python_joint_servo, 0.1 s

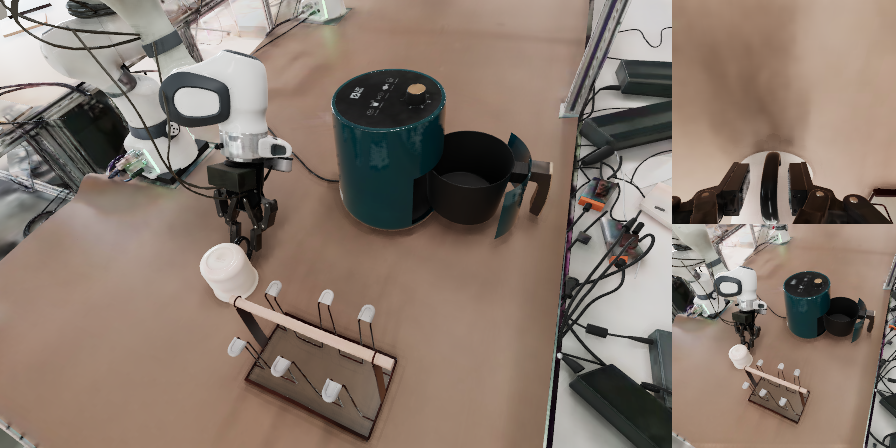R joints -30 9 8 -148 -68 151 -49, 398 -218 53, 0 -46 -89, 100 0 0, 32. Camera 831 -556 646, -34 56 -75, 91 39 -12
arm.servo_j([-0.522, 0.155, 0.132, -2.579, -1.189, 2.639, -0.863])
arm.gripper.move(0.032)

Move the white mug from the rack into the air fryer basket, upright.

arm.servo_j([-0.440, 0.196, 0.139, -2.555, -1.352, 2.496, -0.645])
